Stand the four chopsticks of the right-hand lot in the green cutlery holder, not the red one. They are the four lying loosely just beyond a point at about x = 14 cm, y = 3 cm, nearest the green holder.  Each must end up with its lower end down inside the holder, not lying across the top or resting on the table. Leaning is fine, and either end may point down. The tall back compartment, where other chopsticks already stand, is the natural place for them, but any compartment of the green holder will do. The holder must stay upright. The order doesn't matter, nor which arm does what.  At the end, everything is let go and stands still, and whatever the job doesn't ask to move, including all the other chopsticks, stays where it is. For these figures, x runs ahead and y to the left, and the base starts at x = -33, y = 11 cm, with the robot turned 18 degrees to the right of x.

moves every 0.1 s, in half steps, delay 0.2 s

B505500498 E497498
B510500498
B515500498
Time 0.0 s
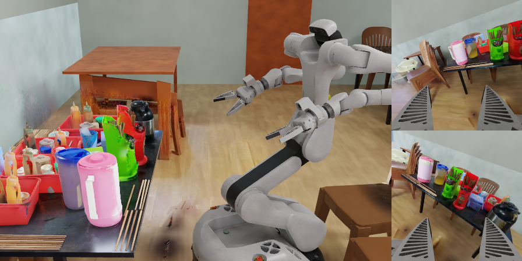C520 R530654768414536464453468582119e689616808 L577651650412534466475528593119e727592652 E500533

B519500497
B521500497
B522500497
B522500497
B522500497
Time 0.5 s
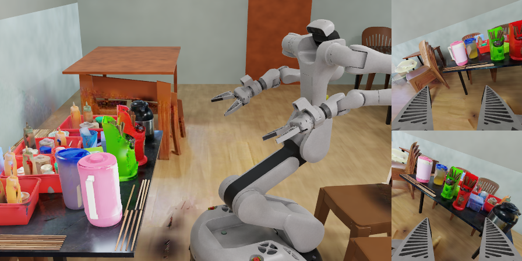C520 R526654766414536465453468582119e685616805 L572651649412534467475527593119e723592649 E500533

B522500496
B521500497
B521500497
B521500497
B522500497
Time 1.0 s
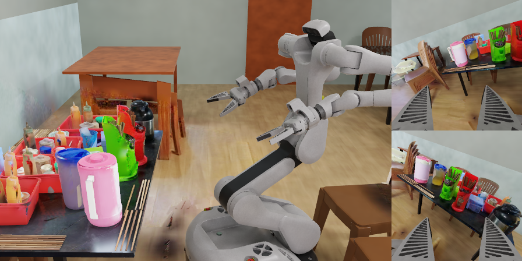C520 R521654764414536465454468583119e681616802 L567651646412534467476527593119e717592646 E500533

B522500497
B522500496
B522500496
B522500497
B522500497
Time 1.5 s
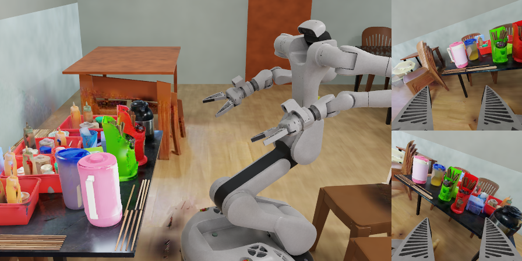C520 R515654762413536466454468583119e675616799 L559651644412534468477527593119e710592642 E500533

B522500497
B522500497
B521499497
B521499496
B521499496
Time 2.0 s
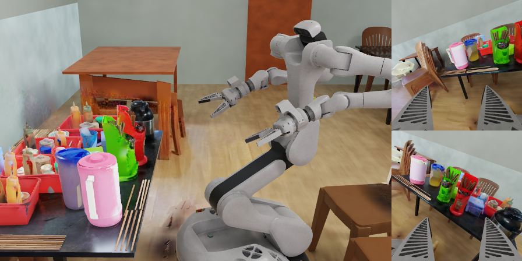C520 R510654760413536467455468583119e670616796 L554651642412534468477527593119e704592639 E500533

B522499497
B522499497
B522499497
B522499496
B522499497
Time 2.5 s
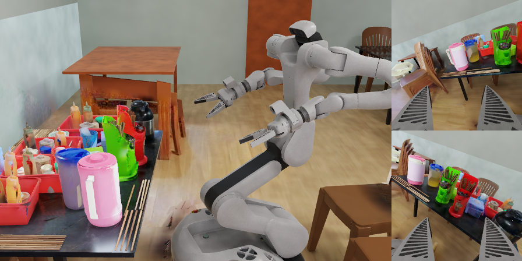C520 R504654758413536467455468584119e665616793 L547651639411534469478527594119e698592636 E500533

B522499497
B522499497
B522499497
B522499497
B521499496
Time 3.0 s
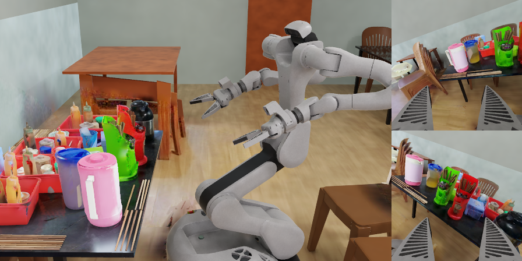C520 R499654756413536468456468584119e659616790 L541651637411534470479527594119e691592632 E500533

B521499496
B521499497
B521499497
B522499497
B522499497
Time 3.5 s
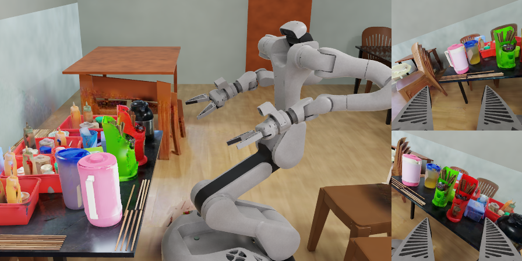C520 R493654755412536469457468584119e654616787 L534651635411534471480527594119e684592629 E500533

B522499497
B522499497
B522499496
B522499496
B522499497
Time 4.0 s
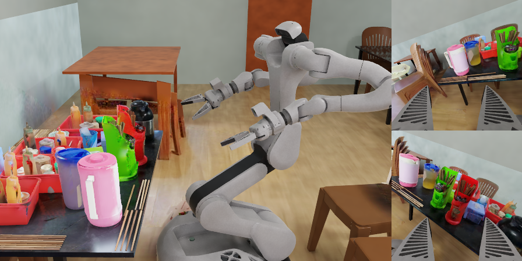C520 R487654753412536469457468585119e648616784 L527651633411534471480527594119e678592626 E500533

B522499497
B522499497
B522499497
B522499497
B522499497
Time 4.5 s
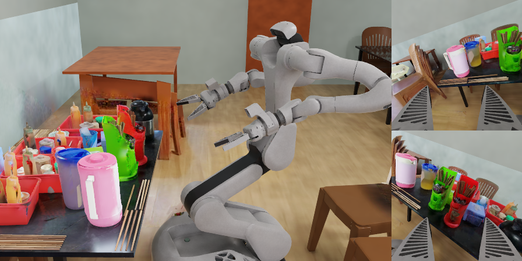C520 R481654751412536470458468585119e643616781 L521651631410534472481527594119e671592623 E500533

B521499496
B521499496
B521499497
B522499497
B522499497
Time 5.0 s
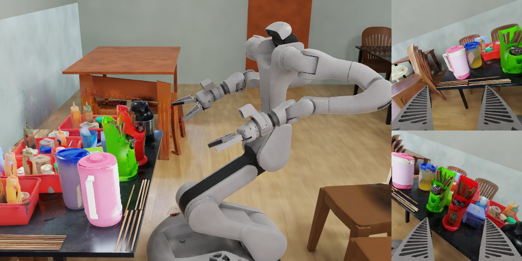C520 R476654749412536470459468585119e638616778 L515651629410534472482527594119e665592620 E500533

B522499497
B522499497
B522499497
B522499497
B522499496
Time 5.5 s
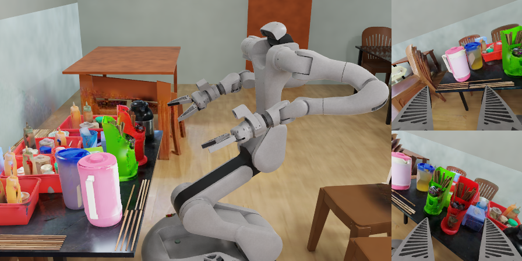C520 R470654748411536471459468586119e632616775 L508651627410534473482527595119e658592616 E500533

B522499497
B522499496
B522499497
B522499497
B521499497
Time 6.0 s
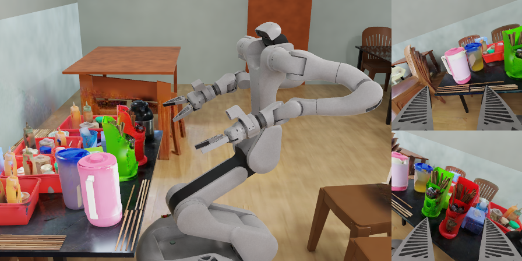C520 R465654746411536472460468586119e627616772 L502651625410534474483527595119e652592614 E500533

B521499497
B521499496
B522499496
B522499496
B522499497
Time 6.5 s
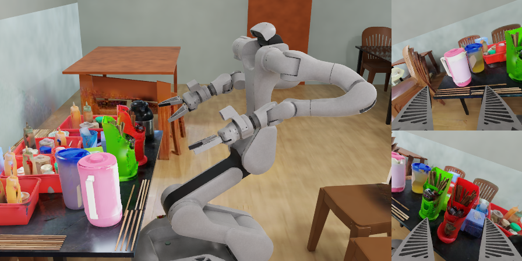C520 R459654745411536472460468586119e621616770 L495651623410534474484527595119e645592611 E500533

B517499498
B512499499
B507499499
hold
hold
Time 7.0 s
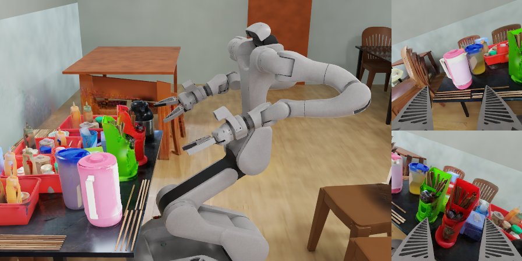C520 R454654743411536473461468586119e617616767 L489651622410534475484527595119e639592608 E500533

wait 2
L496506507497504495500
L489512516494510492500
L474522532490522485492
L464532544488528476492e449528460
L452538557482536470487e406536437
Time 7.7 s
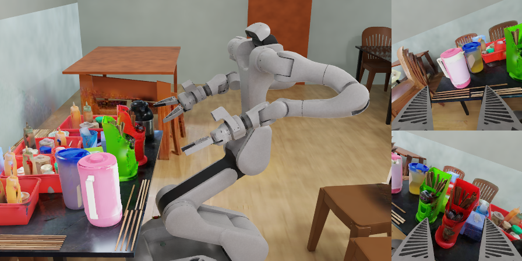C520 R454654743411536473461468586119e616616767 L487653624410538479491531595117e635593605 E500533

L441536560477542466491
L434532560474546467487
L426526547471546471492
L422522539471546471487
L415520533469546470491e271536470
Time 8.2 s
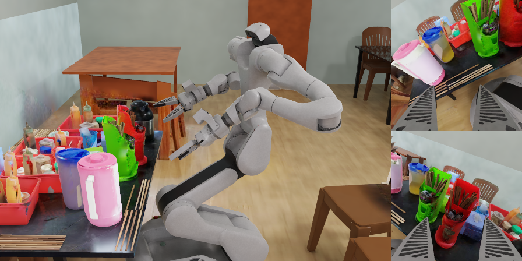C520 R454654743411536473461468586119e616616767 L477669644426567505539537584091e604597588 E500533

L407528546468552461487e235538486
L395534573464566452492e175478500
L384538597458580444487e124408529
L375542605450592437491e092356567
L372548600439602432488e075300618
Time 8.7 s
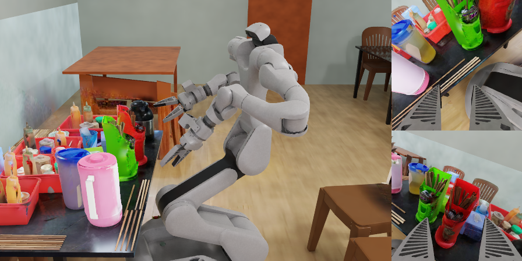C520 R454654743411536473461468586119e616616767 L469679651439578513558533575067e572597583 E500533

L374558586428610427492e073252676
L381576550415614427490e095232728
L384590503405614432494e134234779
L392598443400604443500e199264792
L393596389400590456500e271312793
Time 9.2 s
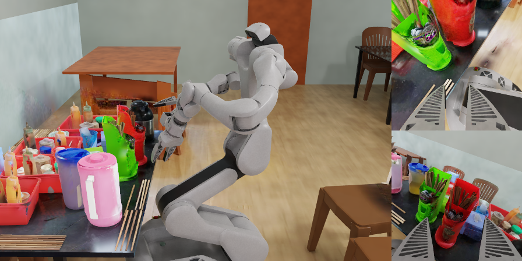C520 R454654743411536473461468586119e616616767 L459688683466587536586513550049e536594592 E500533

L395564362414568473500e352364746
L404526380437546488500e418420684
L432492440467524499500e466462601
L473488498493508502500
L497498503
